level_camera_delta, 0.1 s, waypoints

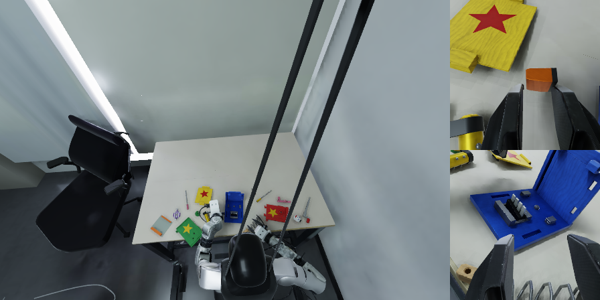R 126 1011 329, -66 24 71, 62 -36 70, 35. L -81 1035 440, -15 59 79, 98 1 18, 19. Camera 1094, -1 76 65, 100 2 0

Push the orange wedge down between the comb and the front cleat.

R511499518484500497501 L512486504513508505484
